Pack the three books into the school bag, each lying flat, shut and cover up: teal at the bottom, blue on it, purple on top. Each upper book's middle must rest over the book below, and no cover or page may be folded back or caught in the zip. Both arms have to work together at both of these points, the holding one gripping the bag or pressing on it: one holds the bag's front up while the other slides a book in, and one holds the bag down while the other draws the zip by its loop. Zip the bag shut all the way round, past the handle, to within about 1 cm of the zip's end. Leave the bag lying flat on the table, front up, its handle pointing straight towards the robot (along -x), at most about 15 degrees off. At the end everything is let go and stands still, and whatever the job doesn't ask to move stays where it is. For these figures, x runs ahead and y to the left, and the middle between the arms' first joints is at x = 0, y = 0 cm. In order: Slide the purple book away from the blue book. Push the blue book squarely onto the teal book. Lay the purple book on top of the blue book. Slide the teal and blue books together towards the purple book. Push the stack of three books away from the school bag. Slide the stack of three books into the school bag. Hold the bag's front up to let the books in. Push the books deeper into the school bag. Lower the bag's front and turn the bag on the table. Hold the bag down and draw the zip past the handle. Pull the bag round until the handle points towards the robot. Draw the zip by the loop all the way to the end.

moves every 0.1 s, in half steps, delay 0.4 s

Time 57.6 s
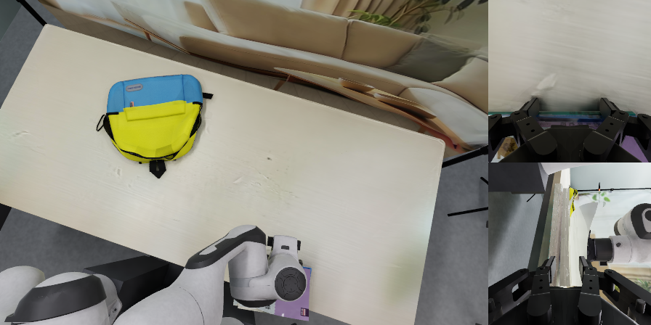C577 R541738181457504590499400503034e555619145 L529748231502600508599499487085e443608209

L492494492504504501500
L492494492504504501500
L492494492504504501500
L492494492
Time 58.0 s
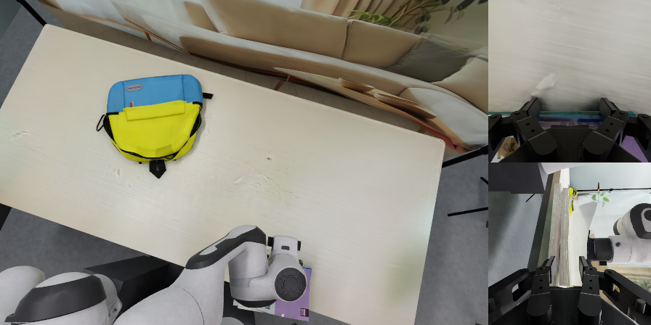C577 R541738181457503590499400503034e555619145 L529748231502600508599499486085e443608209

L492494492
L491494494
L491494496
L490494500
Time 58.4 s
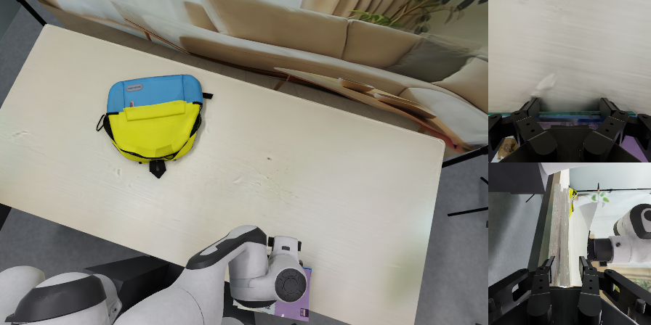C577 R541738181457503590499400503034e555620145 L530748231502600509599499485085e443608209

L491494502
L493496502
L497496503
L497496503
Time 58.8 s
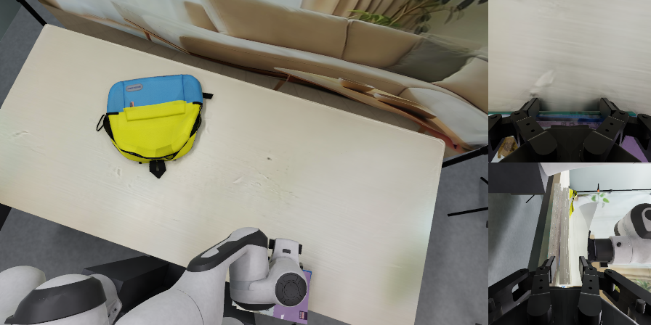C577 R541738181456503590499400503034e555620145 L529747230502600510599500483085e443608208

L499496504
L499496504
L499496506
L499496504
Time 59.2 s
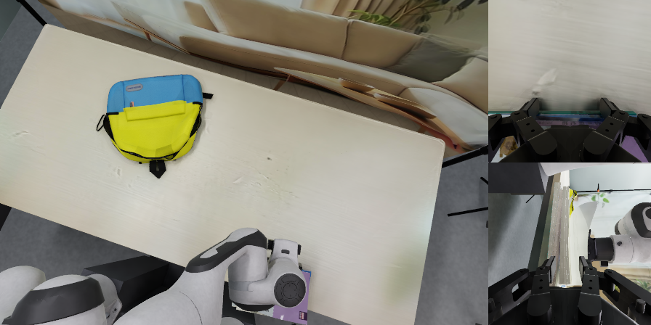C577 R541738181456503590499400503034e555620145 L529747229502600510599500484085e443607208

L499496506
L499496504
L499496504
L499496504
R502500500500500500540 L500470516502498500460
R502500500500500500540 L499442529502498500460
R500500500500500500540 L500428535502498500460
R500500500500500500540 L491416547500498500470
R500500500500500500531 L482412557498500500480
R500500500500500500522 L476424558498500501489
R500500500500500500513 L462432565494500499500
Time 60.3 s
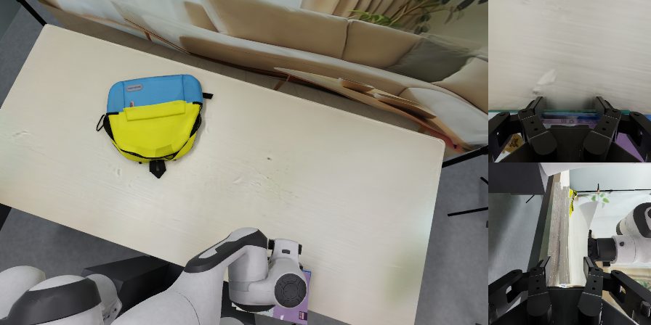C577 R541738181456503590499400503050e555620145 L529744230502599510599499484068e441606208

L451438567491500496500
L441442566487500495500
R493500511 L437442565485498492500
R487500521 L438440563486498490500
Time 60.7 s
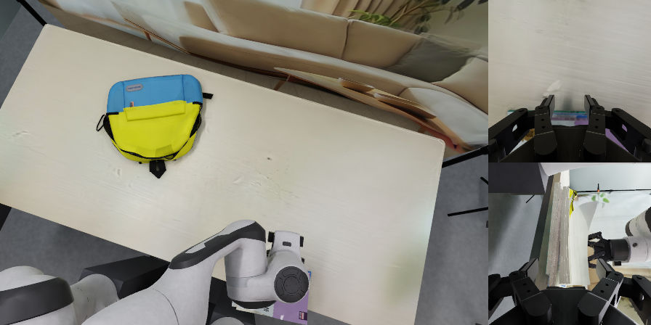C577 R541738181456503590499400503083e555620145 L529732236504599511599498486043e435600209

R482500531 L438440561484498490500
R482502531 L455456541488500491500
R481502535 L453458540488500491500
R482506539 L451458542488500489500
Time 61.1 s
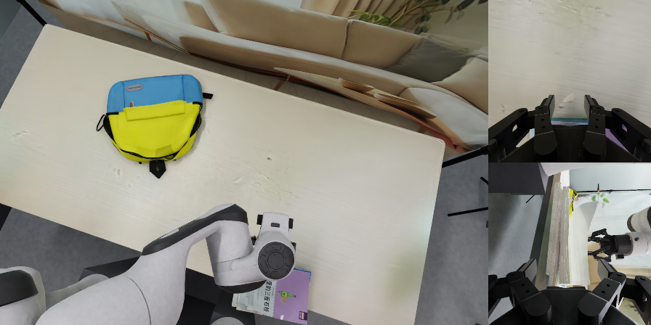C577 R541738181456503590499400503085e555620145 L522724246506600508599495488043e427595212

R483506545497504497500 L445454549486498489500
R489508538495504497500 L458464539488500491500
R491510539493504496500 L449468541491500486500
R493510539493506496500 L441472541492502482500
